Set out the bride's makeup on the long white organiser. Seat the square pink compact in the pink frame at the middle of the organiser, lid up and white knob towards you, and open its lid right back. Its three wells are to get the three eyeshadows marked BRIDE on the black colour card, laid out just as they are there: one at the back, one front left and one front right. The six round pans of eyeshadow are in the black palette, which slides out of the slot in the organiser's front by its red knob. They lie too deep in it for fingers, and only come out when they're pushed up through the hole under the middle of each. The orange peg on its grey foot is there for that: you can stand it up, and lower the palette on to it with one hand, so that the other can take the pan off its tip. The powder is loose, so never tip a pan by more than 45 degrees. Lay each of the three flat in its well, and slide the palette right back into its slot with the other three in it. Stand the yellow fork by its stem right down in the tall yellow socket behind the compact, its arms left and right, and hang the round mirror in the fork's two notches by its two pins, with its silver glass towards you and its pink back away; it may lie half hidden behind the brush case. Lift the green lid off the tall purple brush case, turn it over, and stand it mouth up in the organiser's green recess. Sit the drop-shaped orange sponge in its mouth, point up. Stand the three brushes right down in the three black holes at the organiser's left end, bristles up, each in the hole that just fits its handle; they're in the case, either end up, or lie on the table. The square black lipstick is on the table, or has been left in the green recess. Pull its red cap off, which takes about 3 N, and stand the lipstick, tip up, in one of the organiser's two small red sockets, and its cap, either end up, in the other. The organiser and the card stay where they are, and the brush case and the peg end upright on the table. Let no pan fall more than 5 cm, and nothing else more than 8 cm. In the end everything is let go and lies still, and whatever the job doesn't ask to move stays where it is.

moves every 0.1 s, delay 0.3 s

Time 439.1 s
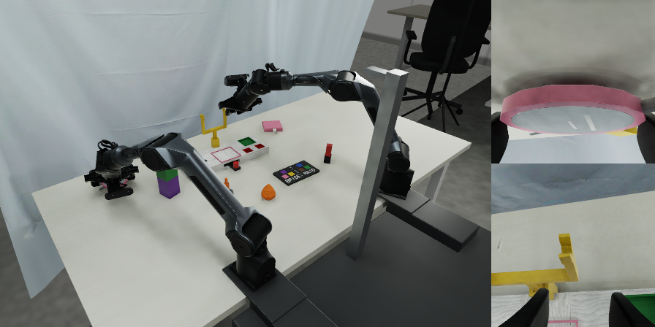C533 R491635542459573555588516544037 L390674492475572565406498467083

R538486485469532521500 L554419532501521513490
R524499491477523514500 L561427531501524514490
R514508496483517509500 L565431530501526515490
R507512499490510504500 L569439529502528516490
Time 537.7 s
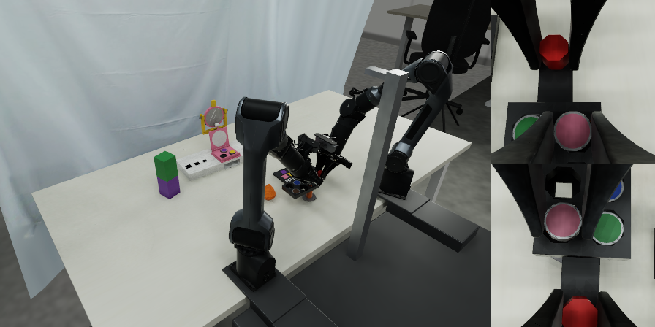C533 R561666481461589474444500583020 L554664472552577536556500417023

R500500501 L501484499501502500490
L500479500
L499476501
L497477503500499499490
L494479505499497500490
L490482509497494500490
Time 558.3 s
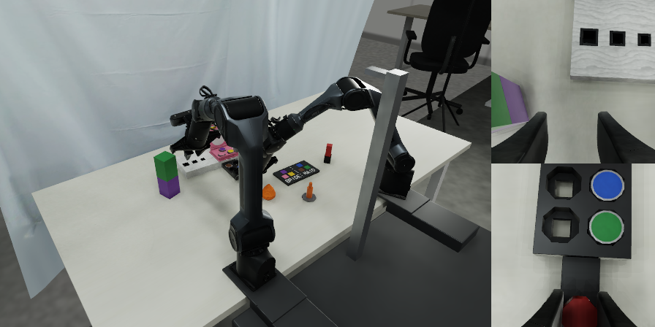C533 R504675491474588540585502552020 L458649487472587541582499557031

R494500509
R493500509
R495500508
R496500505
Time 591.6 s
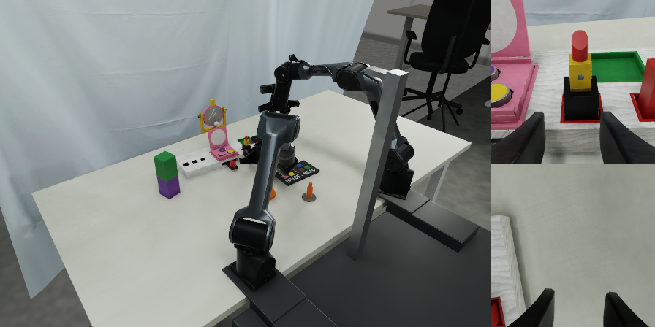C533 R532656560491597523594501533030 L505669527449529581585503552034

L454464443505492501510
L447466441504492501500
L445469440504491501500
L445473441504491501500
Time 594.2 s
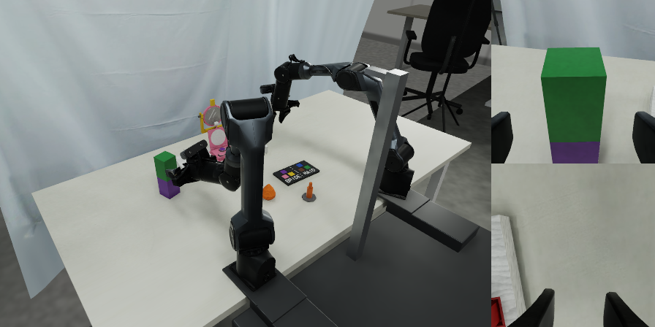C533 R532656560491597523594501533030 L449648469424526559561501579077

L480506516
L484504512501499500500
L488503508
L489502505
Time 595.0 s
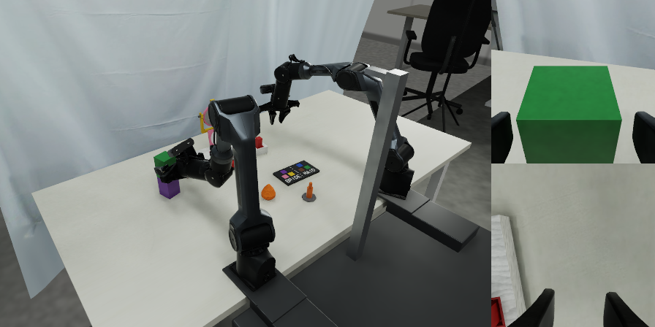C533 R532656560491597523594501533030 L438651478423525559561499580077

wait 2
L500500500500500501460
L500500500500500501460
L500500500500500501473
L500498500500500501489
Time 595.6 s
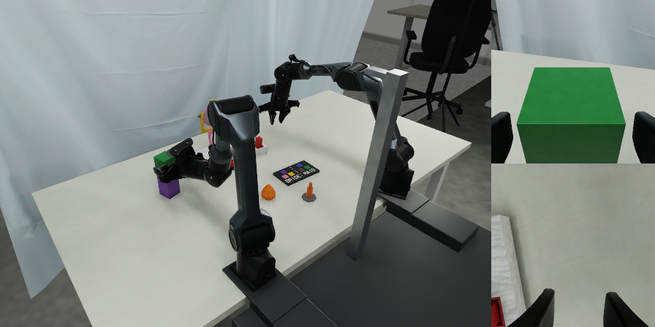C533 R532656560491597523594501533030 L438651478423526559561500579071

L500498500500500501489
L500498500500500501489
hold
hold
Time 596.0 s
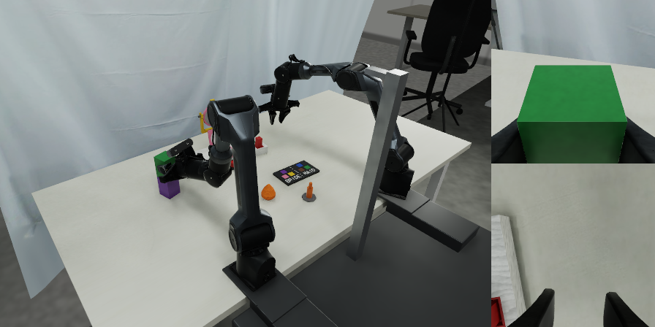C533 R532656560491597523594501533030 L438652478423526559561500579048

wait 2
R489497491497503505540 L500488499501500499490
R478494481495505510540 L501476499501499497490
R460489463488510518525 L501466499500499498490
R446485448483514524506 L500462499
R438479437479517527500 L500470499
R436475432476518527500 L501478500499501500490
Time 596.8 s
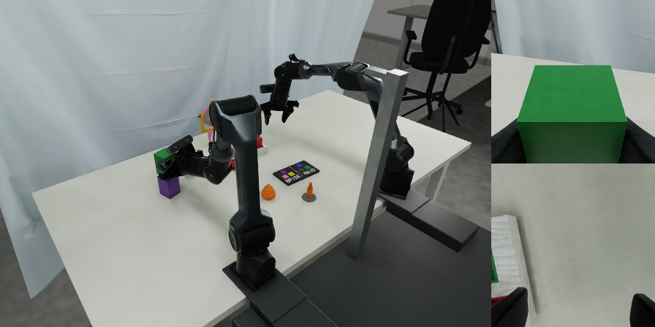C533 R529655558488597521595506529067 L438647478423526559561499579048

R439471429473518525500 L501484500
R442469428471518524500 L502484500
R445466428469518522500 L501483500
R448464428468517520500 L501483500
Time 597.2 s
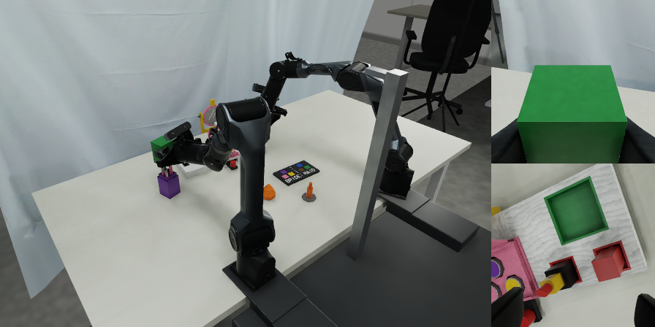C533 R511649539464593504593535507070 L438638478423525558560499580048

R454471434469515515500 L501484500
R459476440472513512500 L501484500
R468487456479509508500 L502481500501500498490
R475496469486506505500 L503479499
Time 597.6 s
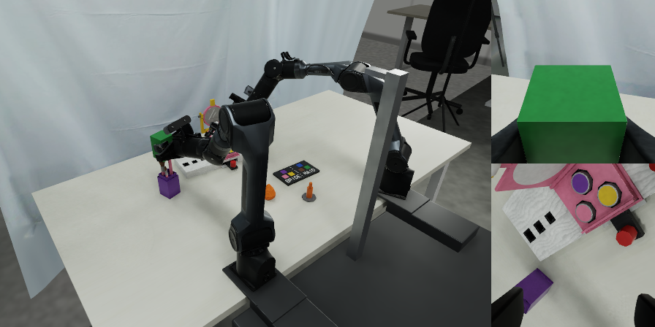C533 R493639515444581485582552475070 L438633478423525559561500580048

R484502483492503502500 L507476497503503496490
R491505494496502501500 L511474496504505494490
R495504498 L527478488508508487490
R496503499 L541481479512511480490
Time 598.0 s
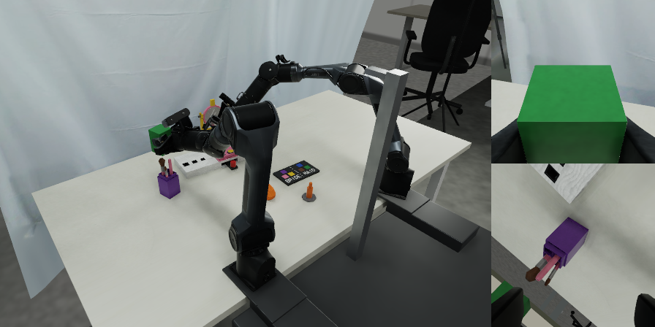C533 R484634500436572474574551457070 L438627478423525558560499580048

R496504499 L552505474516510468490
R496504499 L558528474518509458490
R497503499 L557545483518504449490
R498503500 L554549491519501444490
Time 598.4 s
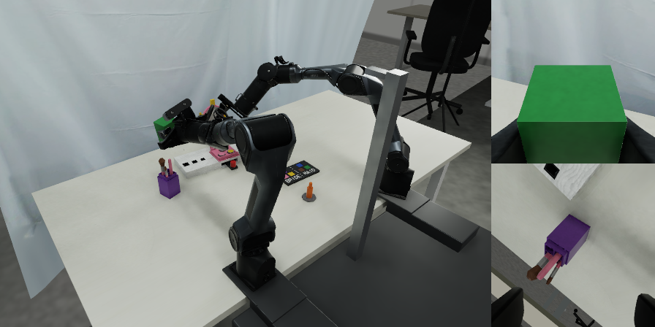C533 R483634500435571474574551456070 L446619473431529566564482575048

L546543502517496442490
L541537510515493442490
L534529520512491442490
L529528526508490442490
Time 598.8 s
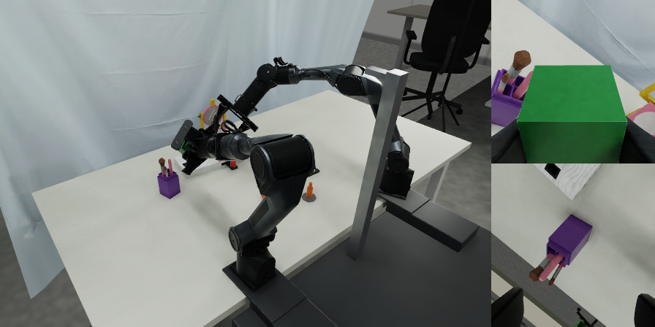C533 R482635500435571474573551455070 L462631466452546574543438566048

L520523537505488442490
L513519545504486443490
L503514548503486448490
L497512546502486455490
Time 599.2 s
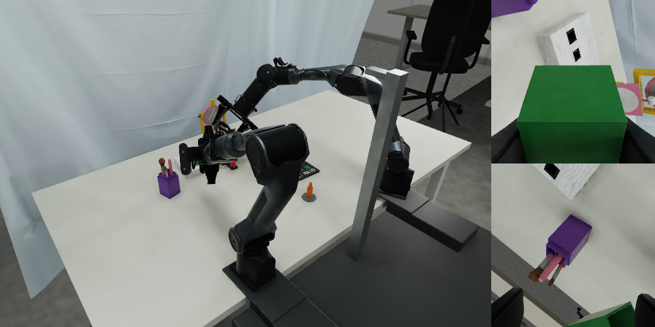C533 R482635500435571474573551455070 L471642472475560576487420559048

L496507535502489467490
L496503525502491476490
L500500514502496486490
L504498507502499491490
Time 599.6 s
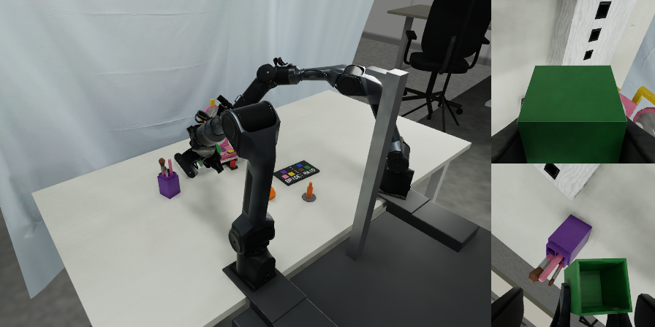C533 R482635500435571474573551455070 L469648486494566574438439549048

L506498504502501495490
L507497503502502496490
L507497503501502496490
L507498502501503497490
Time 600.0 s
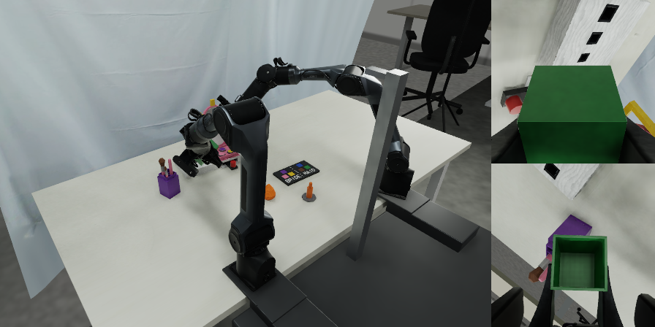C533 R482635500435571474573551455070 L467649491497567575427448544048

L506498502501502497490
L503500500
hold
hold
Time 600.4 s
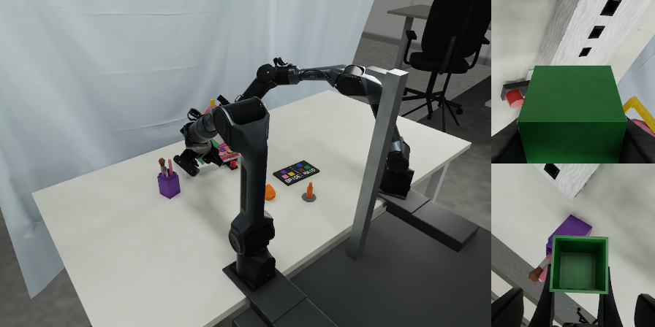C533 R482635500435571474573551455070 L468648491500566575426449544048

hold
hold
R494508498
R487516497
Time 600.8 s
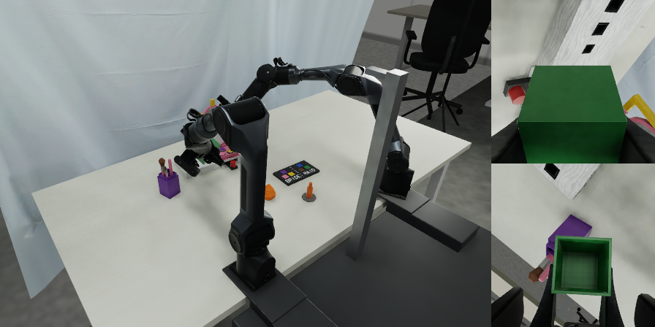C533 R482635500435571474573551455070 L469648491501566575425450544048

R481522494
R479524490
R482519489
R486513491
R489507494
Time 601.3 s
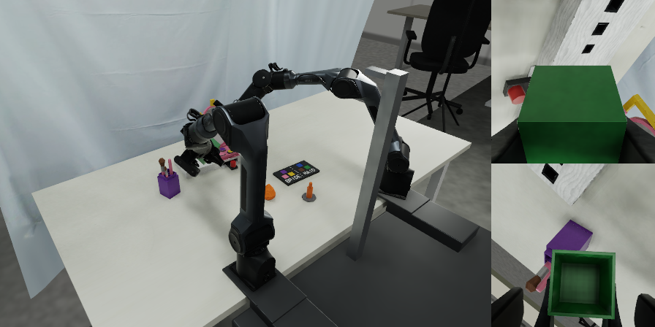C533 R478641499435571474574551455070 L469648491501566576425450544048

R492505495499500500500
R495502497
R498501498
hold
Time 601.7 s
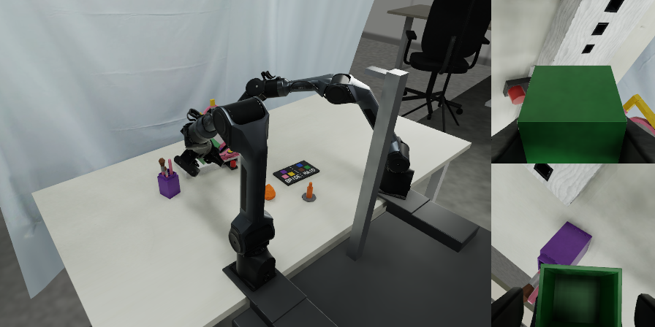C533 R473646496435571473574551456070 L469648491501566576426450544048

hold
hold
hold
R501501499500500499467
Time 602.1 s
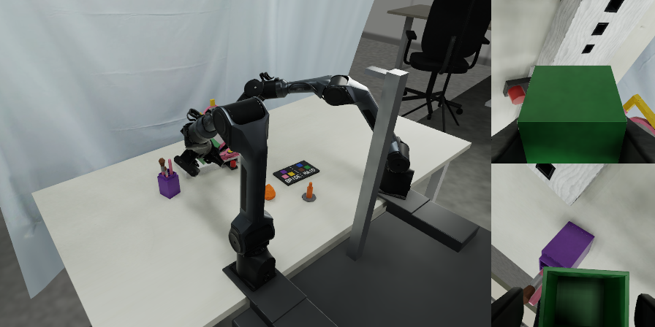C533 R472646496435571473574551456070 L469648491501566576426450544048

R501500499500500499467
R501500500500500499480
R501500501500500500489
R501500500500500500489
R500500500500500500489
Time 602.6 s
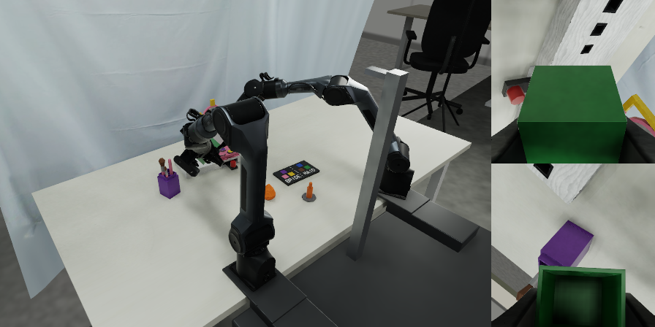C533 R472646496435571473574550455048 L468648491501565576425450544048

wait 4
L500500500500500500514
L500499500500500500514
L500499500500500500510
hold
R506496508507494499490 L503489489500502501500
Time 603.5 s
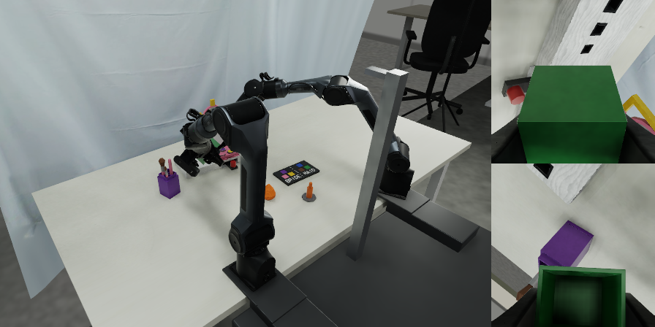C533 R472646496435571473574550455048 L468648491501565576425450544055

R512493516514489498490 L506479478500504502500
R521485534527481497490 L502477474500501501500
R528480555536476497490 L497483475499498500500
R537477571542475494490 L495490484499496499500
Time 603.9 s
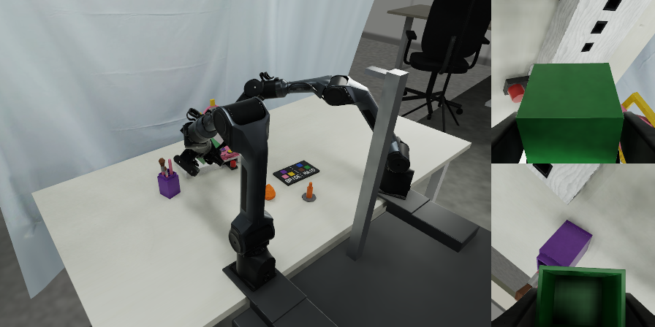C533 R473646496436572473575551458048 L469646490501565576426449545060

R540474579544476492490 L497496491
R537472577541480493490 L500499496
R532472573538483493490 L501500497
R527478564532488494490 L501500498
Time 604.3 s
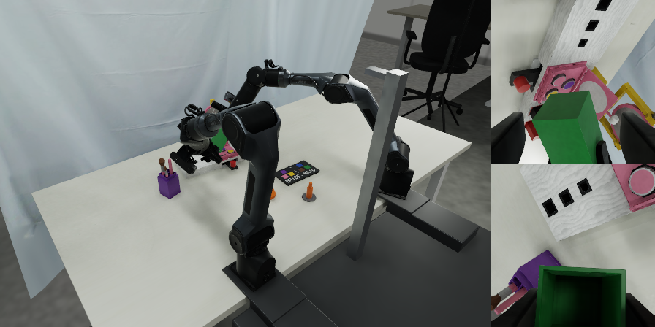C533 R482642512446583486584554499048 L468641484500565576426449544061

R524483556527490494490 L501499498
R524493549523492492490 L501499498
R524498545520493490490
R523508539516494489490
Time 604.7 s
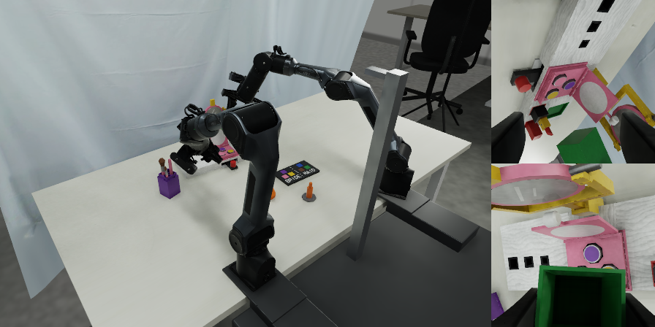C533 R492636534454588509585541533048 L468641483501566575426450544061

R523518534512495488490
R517531528509496490490
R511540524507497492490
R504541518505498495490
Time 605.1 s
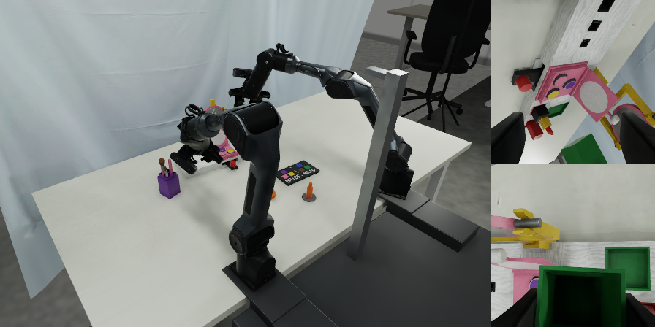C533 R499637547462590523585524547048 L468641483500566575426450544061

R501538514504498497490
R501528509502499499490
R502520507
R502510507
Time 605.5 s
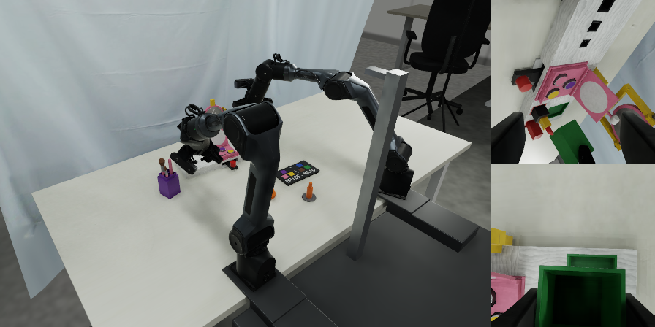C533 R503649552470592527585513550048 L468641483500566575426450544061

R501504507
R501500506
R501500506
R501499506
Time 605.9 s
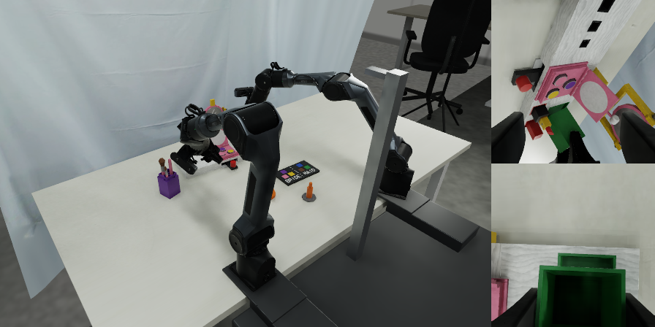C533 R503656552471592527585512551048 L468641483500566575426450544061

R501498505
R501499503
hold
hold
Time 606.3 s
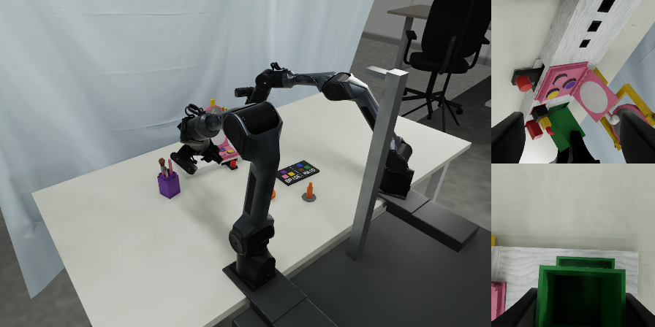C533 R503657553471592527585512551048 L468641483500566575426450544061

hold
hold
hold
hold
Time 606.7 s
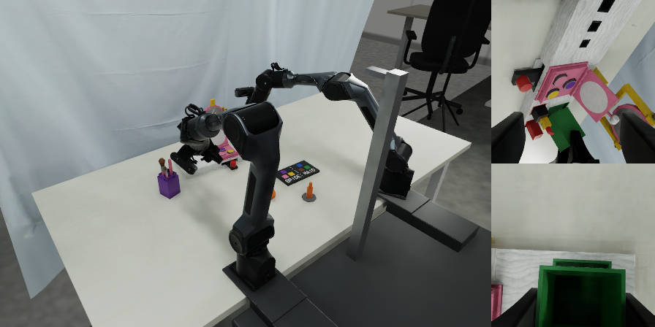C533 R503657554471591528585512551048 L468641483500566575426450544061

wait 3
R500500500
R499502501501500501490
R499505501
R500507501
R500507500
R499504500
R499503500
R500503500
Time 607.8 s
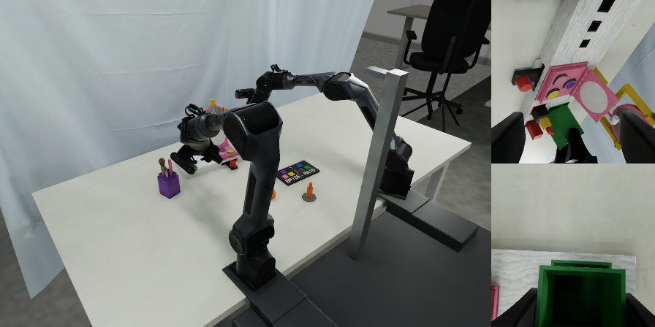C533 R503659554470591528585512552048 L468641483500566575426450544061

R500503500
R500503500
R500503499
R500503499
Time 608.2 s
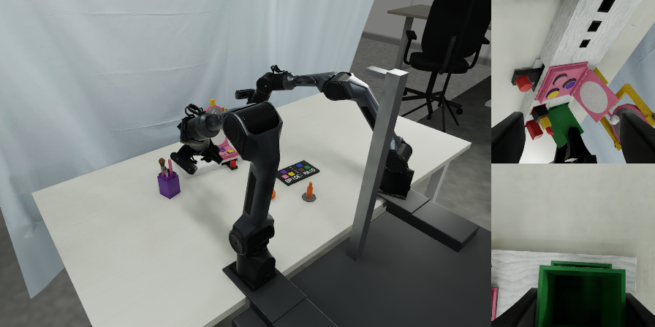C533 R503659554470591529585512552048 L468641483500566575426450544061

R500502499
R500502499
R500502499
R500502499
R500502499
R500502499
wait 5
R500501501
R500501502
R499501503
R499501505
R499500506
R500501507501500499490
R501502504503500498490
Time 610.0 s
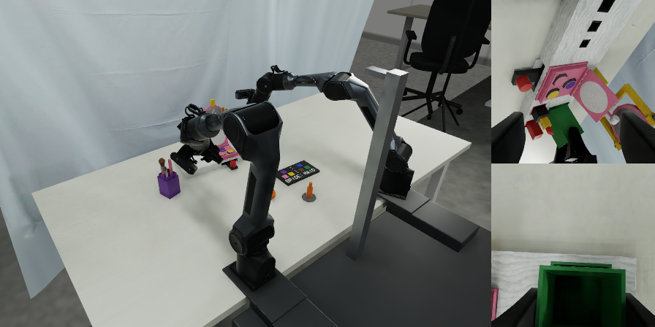C533 R503659554469591529585512551048 L468641483500566575426450544061

R501501502505500498490
R500502499507500498490
R500502498509500498490
R500502496509500498490
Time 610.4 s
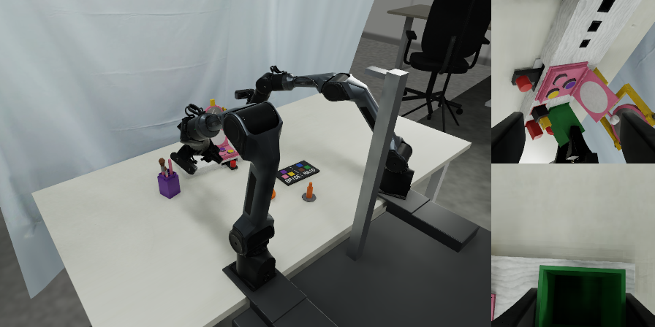C533 R503659556470590531585511551048 L468641483500566575426450544061

R499502495509500497490
R500502496507501498490
R500501498504501499490
hold
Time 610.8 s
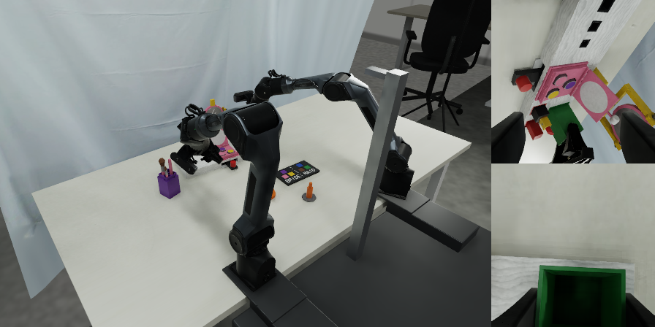C533 R502660554472588539585504552048 L468641483500566575426450544061

hold
hold
hold
R501499500500500500514
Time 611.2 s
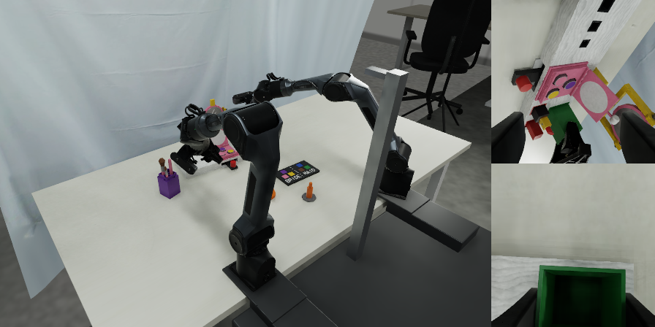C533 R502660554473586543585500552048 L468641483500566575426450544061

R500498500500500500514
R500498500500500500510
R499497501
R504485495
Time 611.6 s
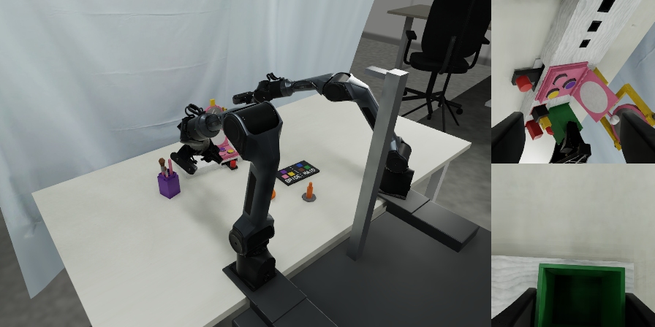C533 R503661554473586543585500552055 L468641483500566575426450544061

R510474490500501500500
R507458487505497503500
R503447486510492506500
R498453483519481508517
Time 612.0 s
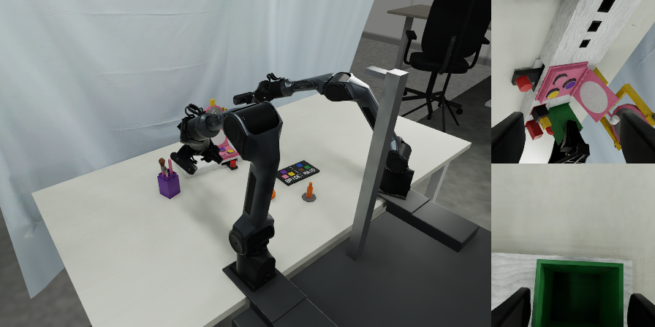C533 R503660553474586543586500552061 L468641483500566575426450544061

R494463481526471509517
R494481462526460508508
R495494444523453506500
R501505429515453504500
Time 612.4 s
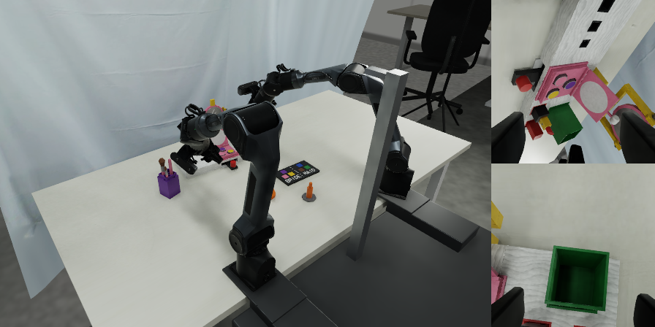C533 R506647548464579550579497562073 L468641483500566575426450544061

R506511422508455503500
R513515420502459502500
R518516422499463500500
R524517423497466499500
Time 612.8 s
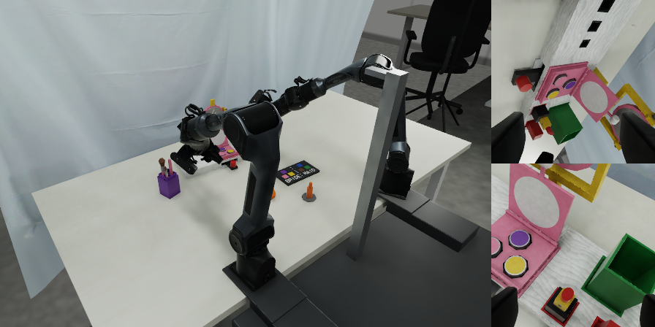C533 R506648531437567540540484590077 L468641483500566575426450544061

R528517425495468499500
R532517428493471498500
R534517431492472497500
R530515442493476497500
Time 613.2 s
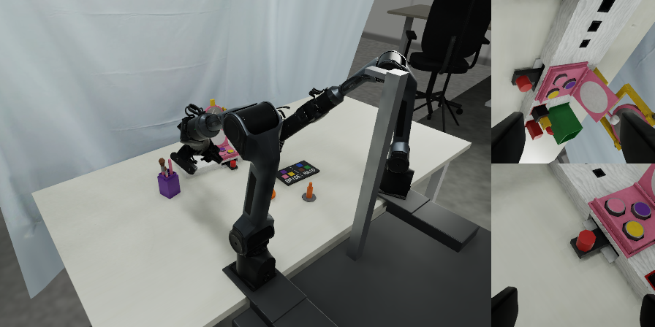C533 R514656505427568509500487599077 L468641483500566575426450544061

R526514451493481497500
R515510466496487499500
R506507477498492500500
R499503489500495501500
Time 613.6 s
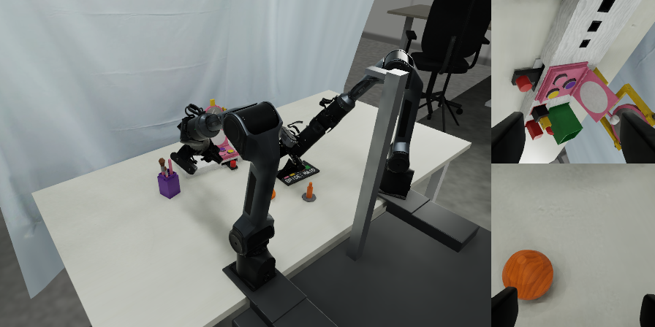C533 R525663483432571481470497595077 L468641483500566575426450544061

R497501497
R497501500
R497500501
R497500501
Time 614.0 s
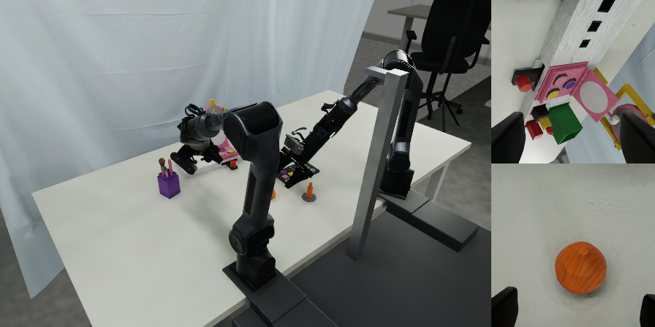C533 R529665475436571472460500592077 L468641483500566575426450544061

R497500501
R497500501
R497499501
R497499501
R497498501
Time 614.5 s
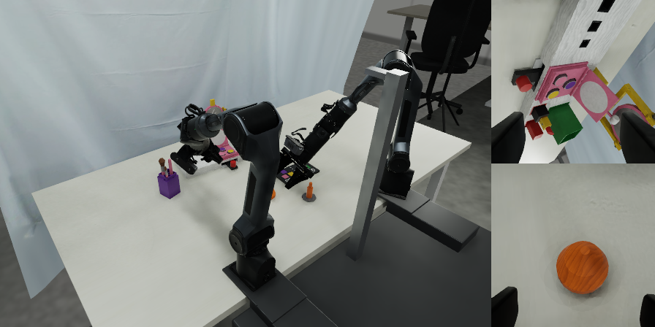C533 R529666475436571471460500592077 L468641483500566575426450544061

R498498500
hold
hold
hold
